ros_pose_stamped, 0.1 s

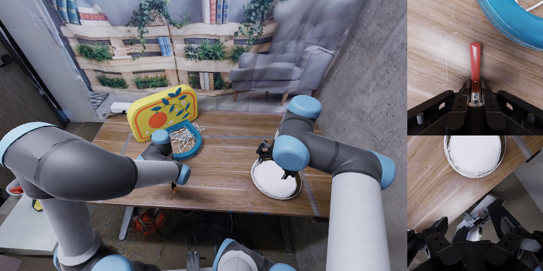R 333 -249 320, 0 2 -100, -66 -75 -1, 85. L 480 189 24, 0 0 -100, 41 -91 0, 13. Camera -54 -15 907, 68 3 -73, 5 -100 0
right_pose: {position: {x: 0.3331, y: -0.2487, z: 0.3204}, orientation: {x: -0.935, y: 0.354, z: 0.003, w: 0.009}}
right_gripper: {position: 0.0849}
left_pose: {position: {x: 0.4800, y: 0.1890, z: 0.0238}, orientation: {x: -0.978, y: -0.211, z: -0.001, w: 0.001}}
left_gripper: {position: 0.0126}

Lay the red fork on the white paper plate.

right_pose: {position: {x: 0.3331, y: -0.2487, z: 0.3203}, orientation: {x: -0.935, y: 0.354, z: 0.003, w: 0.009}}
left_pose: {position: {x: 0.4799, y: 0.1895, z: 0.0357}, orientation: {x: -0.978, y: -0.208, z: -0.001, w: 0.001}}
left_gripper: {position: 0.0000}
